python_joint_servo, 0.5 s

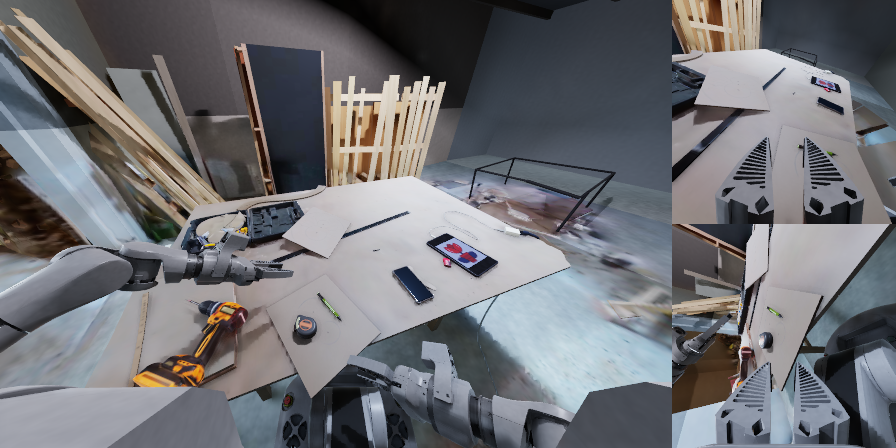R joints -131 -20 14 -143 93 -50 -12, 82 -24 59, 46 72 -52, -17 -50 -85, 43. L joints 102 66 -24 -122 -61 40 -31, 324 203 148, 49 -65 -58, -68 -70 21, 59. Base. Camera -114 28 612, 84 0 -55, 0 -100 -1
right.servo_j([-2.286, -0.357, 0.239, -2.492, 1.621, -0.880, -0.209])
right.gripper.move(0.043)
left.servo_j([1.775, 1.154, -0.427, -2.131, -1.068, 0.705, -0.535])
left.gripper.move(0.059)
base.move(0.000, 0.000, 0.000)

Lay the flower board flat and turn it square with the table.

right.servo_j([-2.315, -0.294, 0.135, -2.422, 1.554, -0.839, -0.158])
right.gripper.move(0.044)
